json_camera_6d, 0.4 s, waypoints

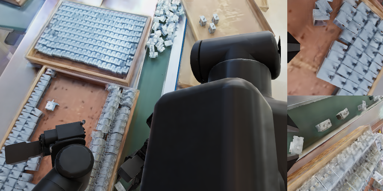R -62 300 716, -48 77 42, -73 -62 28, 39. L -275 200 670, -38 47 80, -32 -87 37, 0. Camera 830, 0 -42 -91
{"right": {"position": [-0.062, 0.300, 0.716], "rotation": [-0.478, 0.176, -0.860, -0.735, -0.617, 0.282], "gripper": 0.039}, "left": {"position": [-0.275, 0.200, 0.670], "rotation": [-0.869, 0.117, -0.480, -0.320, -0.874, 0.366], "gripper": 0.000}}

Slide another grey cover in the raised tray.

{"right": {"position": [-0.062, 0.300, 0.716], "rotation": [-0.478, 0.176, -0.860, -0.736, -0.616, 0.282], "gripper": 0.040}, "left": {"position": [-0.279, 0.196, 0.674], "rotation": [-0.873, 0.116, -0.474, -0.318, -0.872, 0.372], "gripper": 0.000}}
